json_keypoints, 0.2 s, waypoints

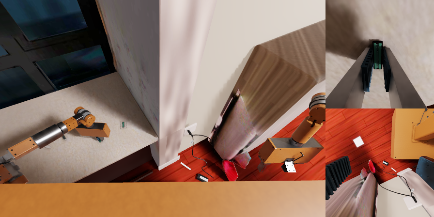R 228 -429 254, -24 1 -97, -1 100 1, 88. L 477 385 13, 0 0 -100, -9 -100 0, 12. Base. Camera 60 1 885, 59 0 -81, -1 -100 -1
{"right": {"points": [256.3, -429.5, 370.5, 228.1, -482.9, 253.6, 227.1, -374.9, 254.4]}, "left": {"points": [476.3, 385.4, 133.1, 475.2, 369.4, 13.1, 478.0, 401.5, 13.1]}, "base": [0.0, 0.0, 0.000]}

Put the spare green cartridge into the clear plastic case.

{"right": {"points": [258.0, -428.7, 370.3, 228.4, -482.7, 254.0, 227.9, -374.7, 254.1]}, "left": {"points": [476.8, 385.0, 133.0, 475.7, 373.6, 13.0, 477.5, 397.3, 13.1]}}
